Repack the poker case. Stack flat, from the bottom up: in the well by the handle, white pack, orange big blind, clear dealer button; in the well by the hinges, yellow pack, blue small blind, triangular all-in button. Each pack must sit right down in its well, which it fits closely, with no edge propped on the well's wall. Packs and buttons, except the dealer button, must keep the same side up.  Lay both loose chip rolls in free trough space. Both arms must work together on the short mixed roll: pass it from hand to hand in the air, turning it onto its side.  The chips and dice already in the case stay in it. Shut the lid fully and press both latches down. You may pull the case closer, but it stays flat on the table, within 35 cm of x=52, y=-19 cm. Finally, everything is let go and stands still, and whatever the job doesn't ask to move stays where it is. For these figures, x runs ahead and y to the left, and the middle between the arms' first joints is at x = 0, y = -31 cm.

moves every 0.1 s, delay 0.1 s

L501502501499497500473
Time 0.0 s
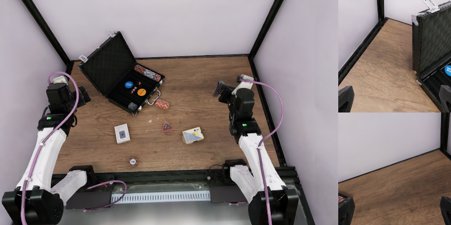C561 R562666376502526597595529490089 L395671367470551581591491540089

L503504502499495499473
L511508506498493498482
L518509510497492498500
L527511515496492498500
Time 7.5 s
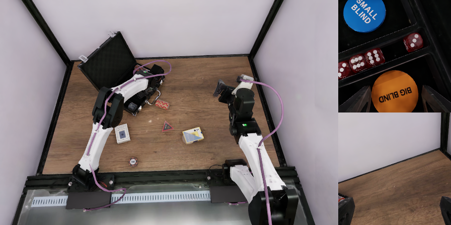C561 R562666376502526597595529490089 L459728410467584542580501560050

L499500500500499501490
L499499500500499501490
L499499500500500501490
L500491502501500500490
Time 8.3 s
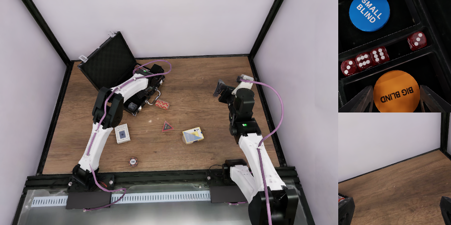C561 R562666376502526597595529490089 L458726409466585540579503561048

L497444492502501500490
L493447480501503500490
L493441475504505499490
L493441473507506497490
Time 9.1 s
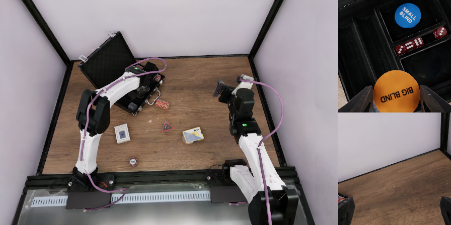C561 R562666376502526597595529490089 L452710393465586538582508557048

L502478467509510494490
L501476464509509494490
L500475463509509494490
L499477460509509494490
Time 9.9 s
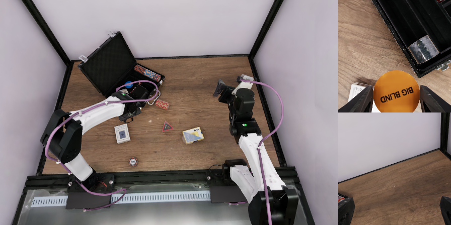C561 R562666376502526597595529490089 L445708363471586543588507546047

L496489459506509495490
L497496461506508495490
L497500464506507495490
L498505470505506496490
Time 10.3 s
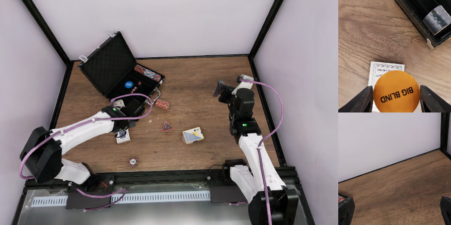C561 R562666376502526597595529490089 L442708349476585546592506538047

L498507476505505496490
L500505485505503496490
L501502491506502496490
L504497498506501495490
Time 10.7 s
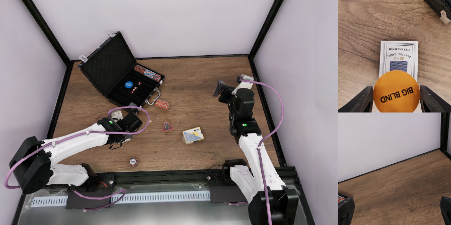C561 R562666376502526597595529490089 L440712339478586546594507533047

L505495502506501495490
L506493505506501495490
L506494505506501496490
L505494504506501496490
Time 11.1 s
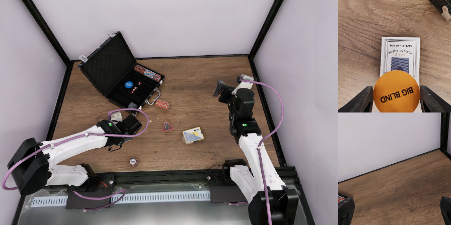C561 R562666376502526597595529490089 L440712338478586547594506533047

L505494504506501496490
L504494504505501497490
L503495504504500498490
L501498504
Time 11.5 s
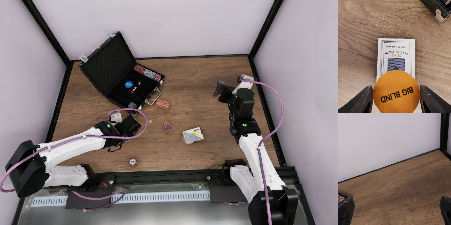C561 R562666376502526597595529490089 L441711338482585550595501532047

L500499502
hold
hold
hold
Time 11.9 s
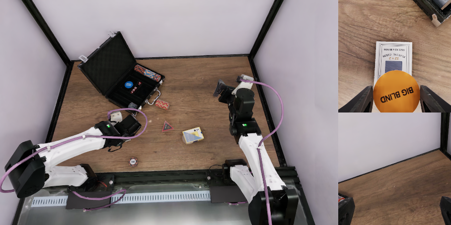C561 R562666376502526597595529490089 L441710339482584551595501532047

hold
L502504506500503500490
L504506512501506499490
L501512517502506498490
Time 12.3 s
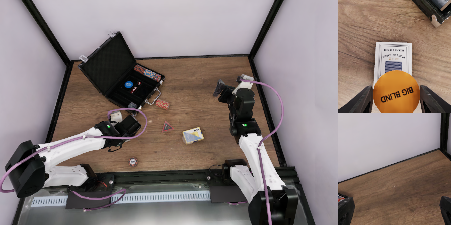C561 R562666376502526597595529490089 L442711340483583553595500531047

L498515521501505499490
L496521517500503499490
L499524513499502499490
L502525506498503498490
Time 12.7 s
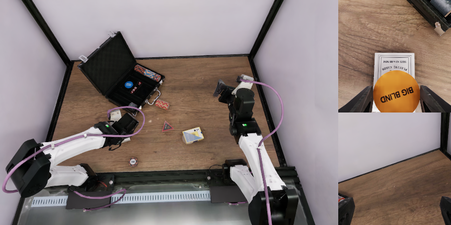C561 R562666376502526597595529490089 L439715344482582554595500530047

L503523503497503498490
L503518502497502498490
L503516501497502498490
L503511500497502499490
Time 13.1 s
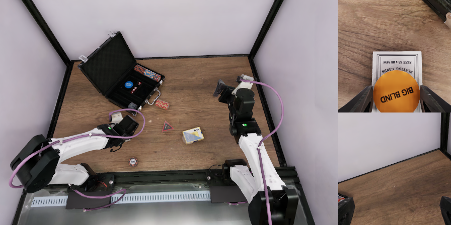C561 R562666376502526597595529490089 L438722344482582554595502530047

L502508500497502498490
L503505500498502498490
L503504500497502498490
L502504500497502499490
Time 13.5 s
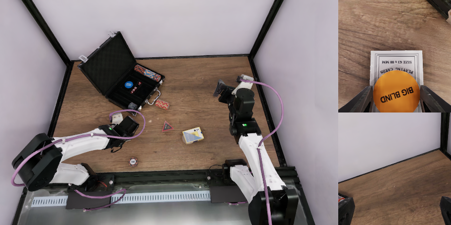C561 R562666376502526597595529490089 L438723344482582554596502530047

L502504500497502499490
L502503500
L502502500
L502501500
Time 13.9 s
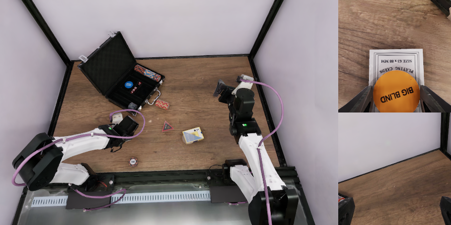C561 R562666376502526597595529490089 L439724344483584552596502528047

hold
hold
hold
L500499502
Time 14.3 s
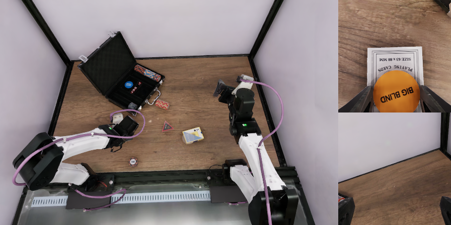C561 R562666376502526597595529490089 L439724344484584551596502528047

L500499502
L500499501
hold
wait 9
L500499501501499500532
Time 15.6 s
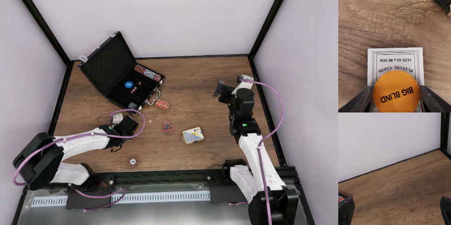C561 R562666376502526597595529490089 L439724344484584551596502528047

L500499501501499500532
L500499501501499500524
hold
hold
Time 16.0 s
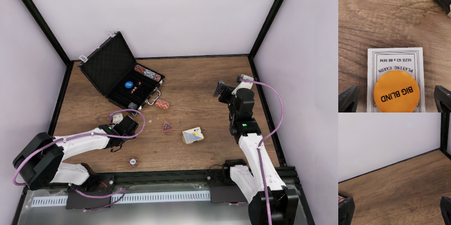C561 R562666376502526597595529490089 L439724344484584551596502528078

hold
L499501501498499499500
L499503502495499498500
L500505501492500498500
L500508499489501497500
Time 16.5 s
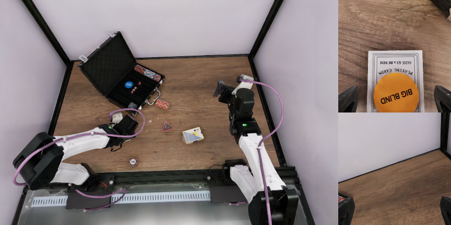C561 R562666376502526597595529490089 L438723346483584551595500531078

L501511495486502497500
L500512493485503497500
L501510492488504498500
L502508490490504499500
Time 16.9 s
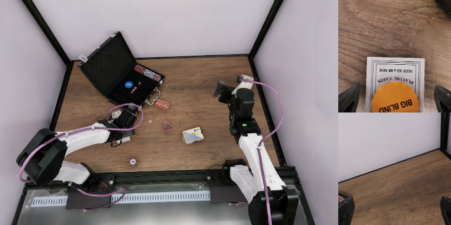C561 R562666376502526597595529490089 L438725347485589544595499533078

L502506490493504500500
L502505491494504500500
L502505492494504500500
L501504493495503500500
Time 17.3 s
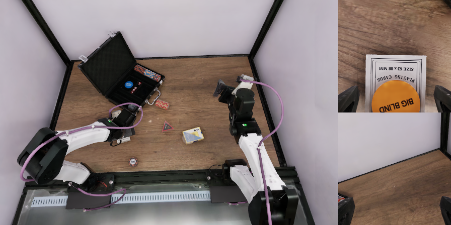C561 R562666376502526597595529490089 L438726346487590541595500531078

L501503495497502500500
L500502498
hold
hold
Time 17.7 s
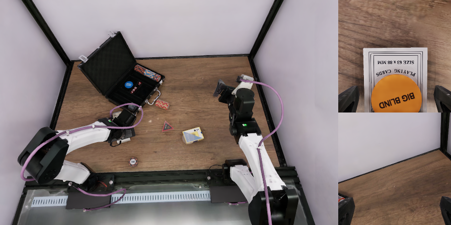C561 R562666376502526597595529490089 L439726345488591539596501529078

hold
L499500500500500500474
L499500500500500500474
L499500500500500500483
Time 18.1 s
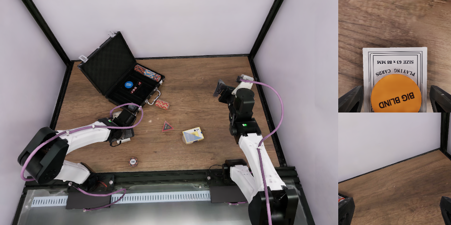C561 R562666376502526597595529490089 L439726345488591539596501528066

L500500500500500500489
L500500500500499500489
L500500500500499500489
L501492503501499499490
L503484505503499498490
L504470506503499498490
L505456508504499497490
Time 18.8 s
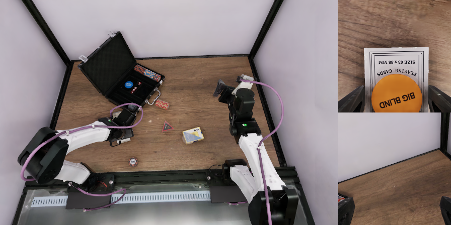C561 R562666376502526597595529490089 L438726344487592538596502528063

L506448515503503497490
L503448519500506498490
L507462529496515499490
L513475536493524500490
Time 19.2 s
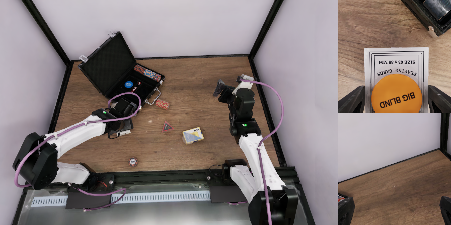C561 R562666376502526597595529490089 L440711351491591541596497527063

L521490542492529500490
L525499545492532499490
L527500544493532497490
L527497544495531495490
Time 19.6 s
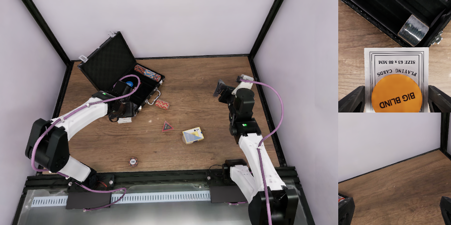C561 R562666376502526597595529490089 L444708365500594534600498506063

L526494544496528495490
L525494543496526495490
L524495541496524495490
L522496538496522495490
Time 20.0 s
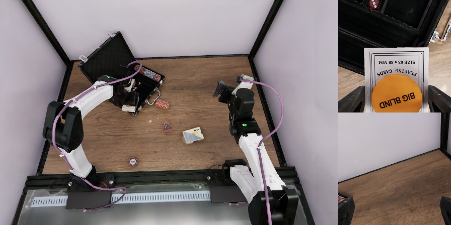C561 R562666376502526597595529490089 L449709381510595529598495483063

L519496533496520496490
L518495530496518496490
L517495527496517496490
L516496525495516496490
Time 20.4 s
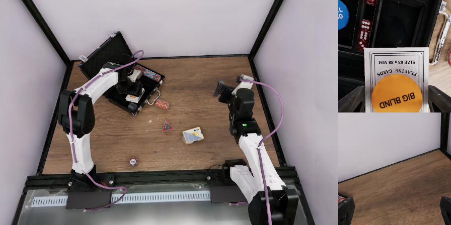C561 R562666376502526597595529490089 L454709396518596523593491465063

L514499521495514496490
L512500518495513497490
L511501513495511497490
L511500512496510497490
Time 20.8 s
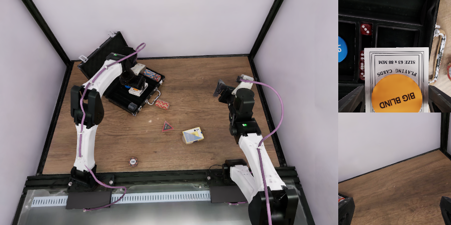C561 R562666376502526597595529490089 L456710404521596519589489456063

L514502514499508496490
L516504516502507495490
L513508506501505496490
L511509497499504496490
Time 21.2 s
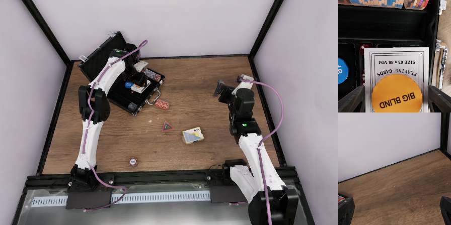C561 R562666376502526597595529490089 L458712410523596517586488451063

L510505493499503497490
L510503493500502497490
L509497497501502496490
L509491500503502496490
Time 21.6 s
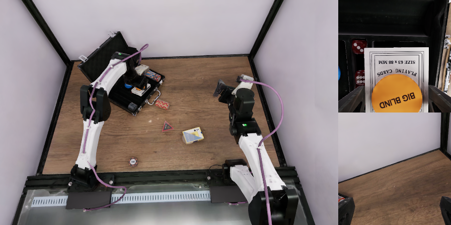C561 R562666376502526597595529490089 L458717408522597513586487450063

L509490500503502496490
L509490500503502496490
L509490500502502496490
L509490500502502496490
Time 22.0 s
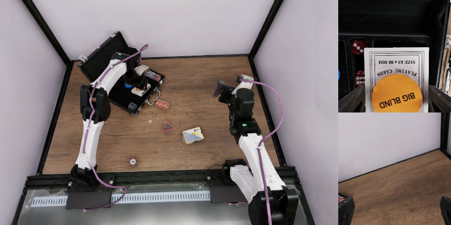C561 R562666376502526597595529490089 L458718409522596514586487450063

L508490500502502496490
L507490499502501497490
L505490499502501498490
L504490500
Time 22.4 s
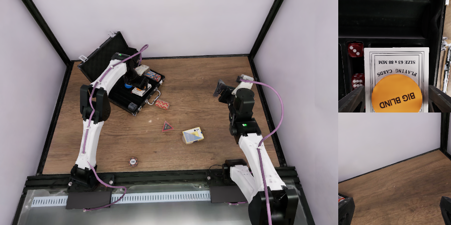C561 R562666376502526597595529490089 L459718408525596513585485450063

L504488501
L503489501
L503492501
L501496501
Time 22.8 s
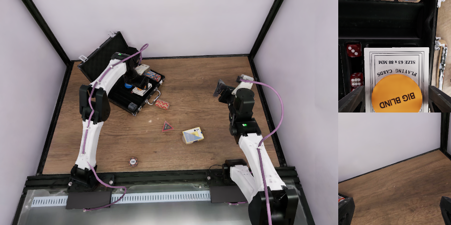C561 R562666376502526597595529490089 L460715408526595515584485449063

hold
L499502501
L499502501
L499502501
L499502501
L499502501
L499502501
L499502501
L499502501
L499502501
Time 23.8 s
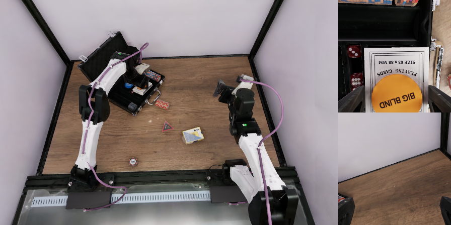C561 R562666376502526597595529490089 L460714409526595516584485448063

L499503500
L499503500
L498505499
L498505499
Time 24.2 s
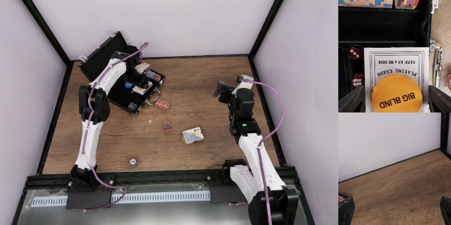C561 R562666376502526597595529490089 L460714409526595517584486448063

L499506500
L500507501500500500490
L499511500
L499515499
L498518496498500501490
L497514495
L499508498
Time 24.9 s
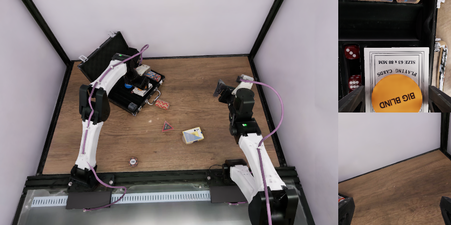C561 R562666376502526597595529490089 L460717408526595515584485448063

L499507498
L499503499
L499502499
L499502498
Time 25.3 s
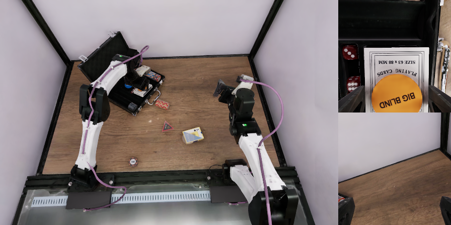C561 R562666376502526597595529490089 L460718408526595515584485448063

L499502498
L499501498
L500498500
L500496500
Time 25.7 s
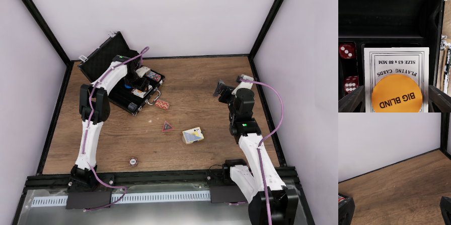C561 R562666376502526597595529490089 L460720408526596514584485449063

L500496500
L500496500
L500496500
L500496500
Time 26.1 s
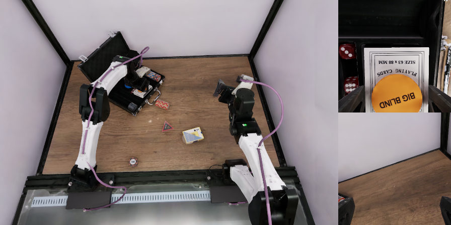C561 R562666376502526597595529490089 L460720408526596515584485449063

L500496500
L500496500
L500497500
L500497500
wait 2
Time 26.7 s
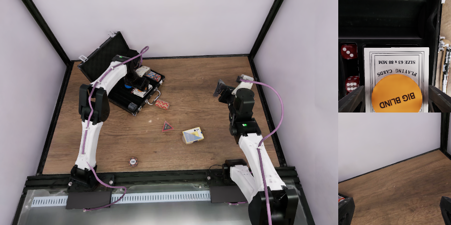C561 R562666376502526597595529490089 L460719408526595515584485448063

L499501504502500502490
L498501508504500502490
L498501510505500503490
L499501512507501502490
L500502513507501502490
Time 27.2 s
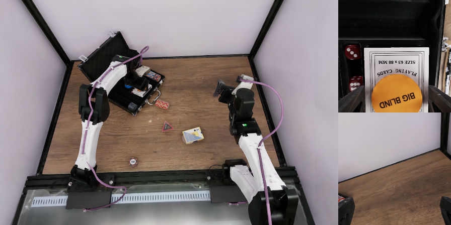C561 R562666376502526597595529490089 L459719409524595517585488448063

L501502513508500501490
L501502514508500501490
L501502515510500501490
L502502516511500501490
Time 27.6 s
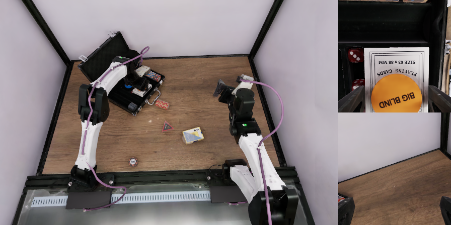C561 R562666376502526597595529490089 L459720409524595520584490447063

L503502517512499501490
L503502518513499501490
L503502518514499501490
L503504516513499500490
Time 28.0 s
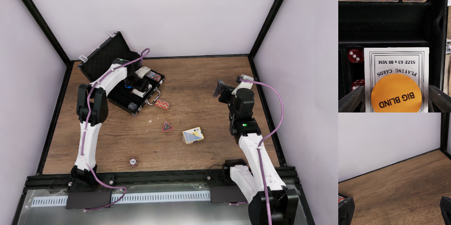C561 R562666376502526597595529490089 L459720409522594524584494447063

L503505514512499500490
L502507509510499500490
L502509504507500500490
L501508502506500500490
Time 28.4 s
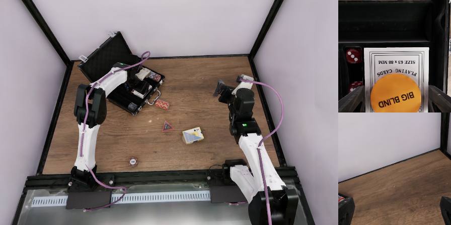C561 R562666376502526597595529490089 L459723409522593529584497446063

L501505501504500500490
L500504501
L501503501
L500503501
